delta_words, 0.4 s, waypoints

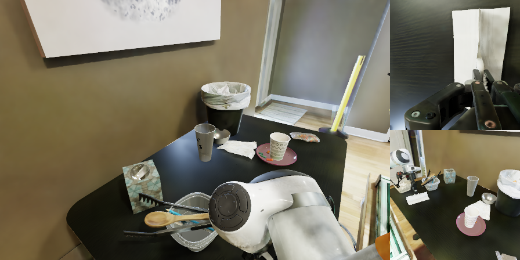R 178 519 314, 39 85 36, -65 53 -55, 8. Camera 568, -2 46 89, 100 3 0

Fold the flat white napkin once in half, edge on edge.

R right 1 down 4 away 1 tipaway 1 cw 1 tipright 3 close 8
